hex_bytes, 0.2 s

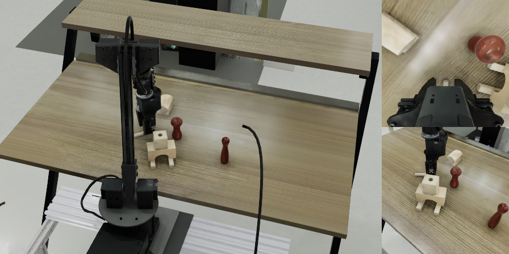R -107 815 949, 0 100 -1, 41 -1 -91, 26. Camera 839, 0 65 76, 100 0 0

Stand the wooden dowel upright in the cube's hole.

8007FF84C8008008007DE
